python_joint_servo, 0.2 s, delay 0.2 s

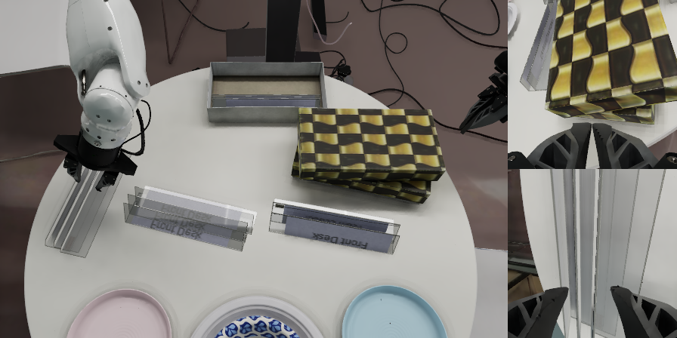R joints -11 -57 -17 -45 -52 -50 52, 566 -419 69, 14 -46 -88, 22 88 -42, 30. L joints 37 -28 -27 -58 -23 -31 -63, 498 330 136, 30 -65 -70, -90 4 -43, 0. Camera 964 -94 803, -50 1 -87, 2 100 0
right.servo_j([-0.189, -0.994, -0.303, -0.781, -0.910, -0.881, 0.915])
right.gripper.move(0.030)
left.servo_j([0.643, -0.486, -0.467, -1.018, -0.405, -0.538, -1.093])
left.gripper.move(0.000)

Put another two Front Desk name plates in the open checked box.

right.servo_j([-0.214, -1.057, -0.416, -0.643, -0.926, -0.862, 0.773])
right.gripper.move(0.014)
